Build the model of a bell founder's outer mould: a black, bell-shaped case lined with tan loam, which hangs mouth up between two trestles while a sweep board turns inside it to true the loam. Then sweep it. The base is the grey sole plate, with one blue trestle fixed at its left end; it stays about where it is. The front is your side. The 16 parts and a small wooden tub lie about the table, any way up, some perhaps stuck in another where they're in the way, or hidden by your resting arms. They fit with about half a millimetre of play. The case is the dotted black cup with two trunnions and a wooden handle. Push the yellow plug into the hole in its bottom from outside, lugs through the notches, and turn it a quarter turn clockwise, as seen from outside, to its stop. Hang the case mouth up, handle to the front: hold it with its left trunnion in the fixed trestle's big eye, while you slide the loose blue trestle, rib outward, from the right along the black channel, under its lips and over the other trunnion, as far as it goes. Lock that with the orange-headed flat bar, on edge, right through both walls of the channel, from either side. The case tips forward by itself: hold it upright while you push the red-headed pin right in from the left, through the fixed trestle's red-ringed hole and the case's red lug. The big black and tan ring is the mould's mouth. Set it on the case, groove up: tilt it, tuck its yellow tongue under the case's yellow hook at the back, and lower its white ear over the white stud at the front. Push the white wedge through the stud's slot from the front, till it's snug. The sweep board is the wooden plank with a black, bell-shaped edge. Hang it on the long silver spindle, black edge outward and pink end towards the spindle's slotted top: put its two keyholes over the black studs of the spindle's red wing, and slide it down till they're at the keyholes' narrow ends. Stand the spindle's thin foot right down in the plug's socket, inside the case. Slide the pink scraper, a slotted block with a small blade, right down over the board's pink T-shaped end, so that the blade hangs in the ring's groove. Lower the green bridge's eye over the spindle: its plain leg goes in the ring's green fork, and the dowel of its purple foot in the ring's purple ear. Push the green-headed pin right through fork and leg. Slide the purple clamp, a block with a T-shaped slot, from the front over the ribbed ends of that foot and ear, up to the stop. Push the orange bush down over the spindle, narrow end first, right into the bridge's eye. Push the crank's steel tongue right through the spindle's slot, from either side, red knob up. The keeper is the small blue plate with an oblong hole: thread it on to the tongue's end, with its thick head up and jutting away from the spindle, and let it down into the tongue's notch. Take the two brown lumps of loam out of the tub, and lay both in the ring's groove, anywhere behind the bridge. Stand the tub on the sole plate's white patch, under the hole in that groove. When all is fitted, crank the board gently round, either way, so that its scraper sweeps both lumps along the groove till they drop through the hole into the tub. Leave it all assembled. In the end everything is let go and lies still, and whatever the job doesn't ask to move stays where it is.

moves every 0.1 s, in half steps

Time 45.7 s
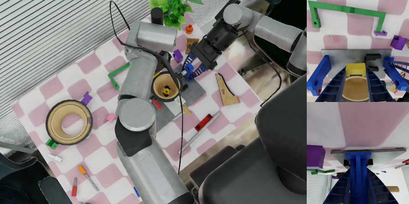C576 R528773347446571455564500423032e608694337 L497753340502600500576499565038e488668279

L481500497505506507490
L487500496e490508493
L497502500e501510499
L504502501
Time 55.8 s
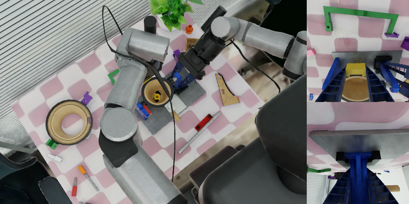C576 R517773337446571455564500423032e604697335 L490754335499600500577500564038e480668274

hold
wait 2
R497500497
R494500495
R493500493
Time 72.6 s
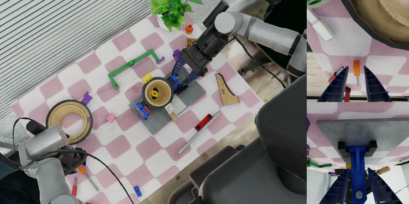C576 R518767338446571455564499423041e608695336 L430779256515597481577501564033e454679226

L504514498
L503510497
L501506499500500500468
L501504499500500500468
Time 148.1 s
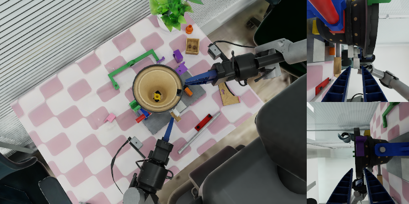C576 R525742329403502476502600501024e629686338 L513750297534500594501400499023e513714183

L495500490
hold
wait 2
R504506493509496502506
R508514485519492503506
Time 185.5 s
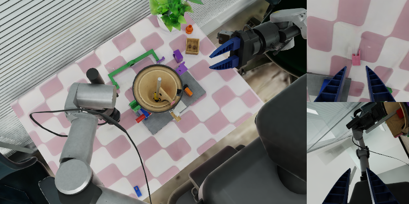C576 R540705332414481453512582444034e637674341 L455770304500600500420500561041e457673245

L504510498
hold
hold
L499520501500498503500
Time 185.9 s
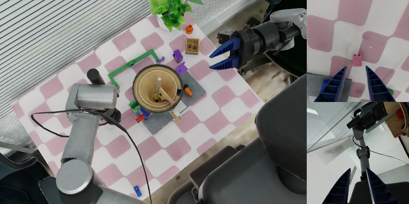C576 R540705332414481453512582444034e637674341 L455771305500600500420500560041e458675245

L499540501
L501544499
L500538497
L500530500
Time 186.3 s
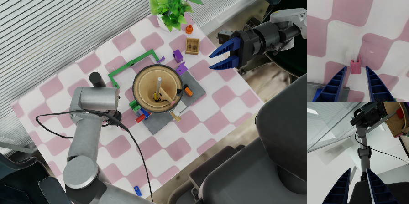C576 R540705332414481453512582444034e637674341 L455779305499600500420499560041e460679247

L501524499
L500516500
L501512499
L500506500500500500460
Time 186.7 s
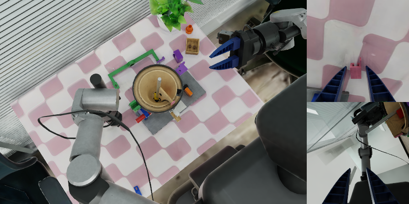C576 R540705332414481453512582444034e637674341 L455782305499600500420499560034e461681248

L500502500499500501460
L500500500500500500474
L503500500500500500479
L500502500500500500479
L500502500500500500479
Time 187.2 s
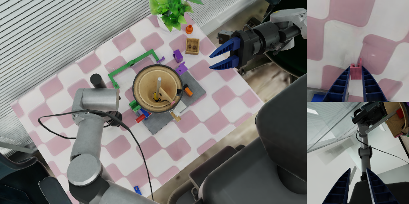C576 R540705332414481453512582444034e637674341 L455782305499600500420499559022e461681248

hold
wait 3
R497500500509496502507 L500492500
R497502500516494503507 L500484500
R493502502532488510500 L504460501501502499490
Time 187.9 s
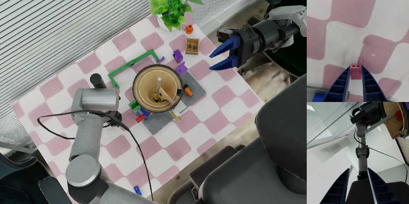C576 R540706332416484449513587452040e635673342 L455780304499600499420500559022e460679247

R492504503543484515500 L509440505
R486500509551482519500 L516412512505504491490
R486502506553480519500 L525396514508506485490
R485502508553480519500 L525384517509506487490
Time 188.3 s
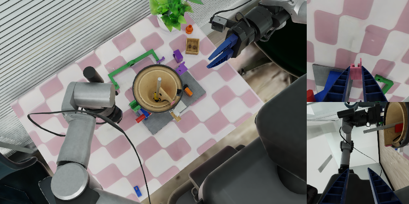C576 R539708332425497434506599488040e628672345 L459762306506600502421504561023e455671242

R486502506551480519500 L529380516509506487490
R486502506551480519500 L532376515509506484490e485466475
R486502506553480519500 L529378516509506484490e489474482
R486500506553480519500 L533380517510506482490
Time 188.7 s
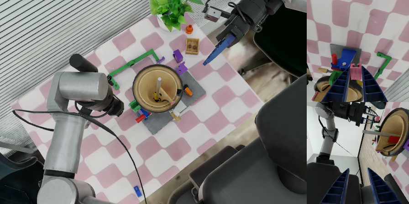C576 R537710334435515425492596526040e622668348 L466738308519598507424509565023e452663239

R488500508552480517500 L532378515509506484490
R489502506552480517500 L531376517511506485490
R488502505553480519500 L529378516511508485490
R488500505553480519500 L532382515511508485490
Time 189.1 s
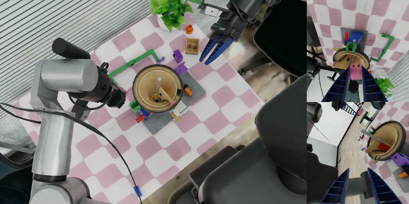C576 R535712335443537427475577558040e621661350 L473713311531594512429514569023e452656238

R489500503552480520500 L533382517509506484490
R489502503551480519500 L552410523509506484490
R489502503552480517500 L572436530509506484490
R489500503552480517500 L598470535509508481490
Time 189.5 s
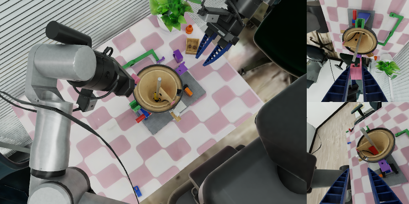C576 R533714337447557437458547578040e624655350 L485697316543589517433518572023e453652242

R490500502549480517500 L611488541512508481490
R493498499535484512500 L611514538509508481490
R494498497523490507500 L608528536508508483490
R496498499512496505500 L596558531508508483490
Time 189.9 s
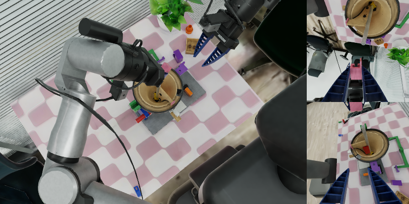C576 R532714337448566446448525582040e627650350 L507700325555581521440521577023e456659248

R497496497 L586578527508508483490e522580520
L578590522505506483490e525586517
R497498497 L579584523508506483490
R497498497 L556566516505504488490
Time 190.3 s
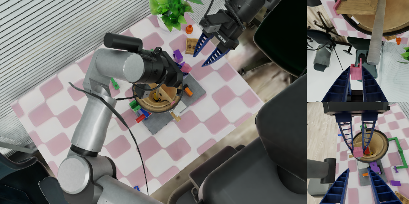C576 R532714337447566447447524582040e627650349 L522717330565573522446523581023e461673252

L537544507501504493490
L517520505
L506506503
L499500501
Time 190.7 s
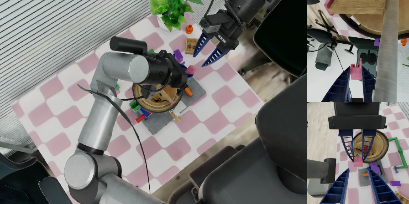C576 R532714337447566447447524582040e627650349 L526721331567571522447525581023e463677253

hold
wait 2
R493512493
R485526487
R486528482
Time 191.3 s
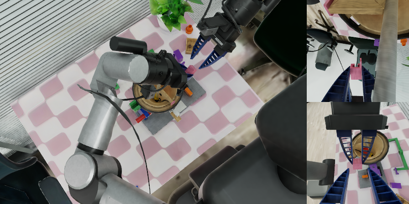C576 R530716336447566447448523582040e626651350 L526721331567571522447524581023e463677253

R489520485
R491516489
R492516488
R494514489
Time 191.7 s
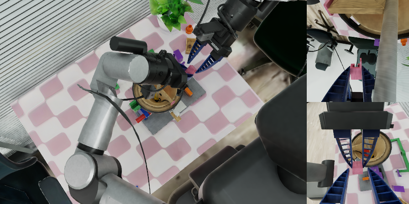C576 R528719333447566447447524582040e624653350 L526721331567571522447524581023e463677253

R497510492
R500506497500500497460
R501504499500500497460
R500502500500498500474
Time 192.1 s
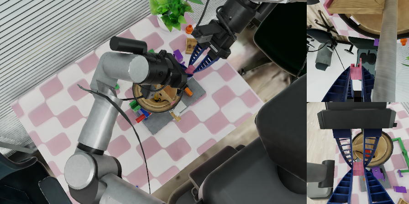C576 R528720333447566447448524582023e624653350 L526721331566571522447524581023e463677253

R500502500500498500478
R500502500500500500478
R500502500500500500478
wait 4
L501500499500500500514
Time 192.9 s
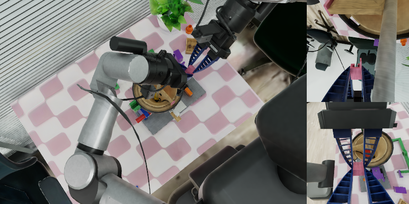C576 R528720333447566446447524581023e624654350 L525721331566572522447524581023e463677253

L501500499500500500514
L500500500500500500511
L497502503
hold
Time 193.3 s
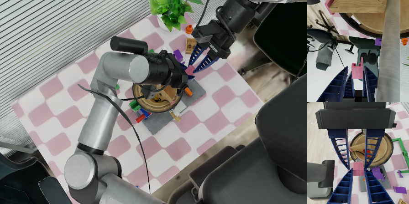C576 R528720333447566446447524581023e624654350 L526721331567571521448524582035e463677253

hold
L496502502
L490494499
L484486497
L470472492
L463462488
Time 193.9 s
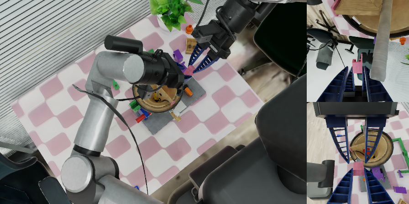C576 R528720333447566446447524581023e624654350 L522717329567571521447525581035e461675252

L473476494
L491492498
hold
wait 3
R498500496506492500490 L488496492
